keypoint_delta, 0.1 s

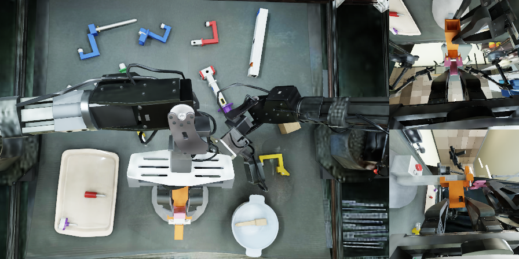R 4 525 -71, -71 -1 -70, 1 -100 0, 36. L -3 436 -109, 0 72 -69, 100 -1 -1, 19. Camera 699, 5 100 7, 100 -5 0

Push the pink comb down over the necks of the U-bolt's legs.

R501502490506465496505537496 L501506501479498497517497497
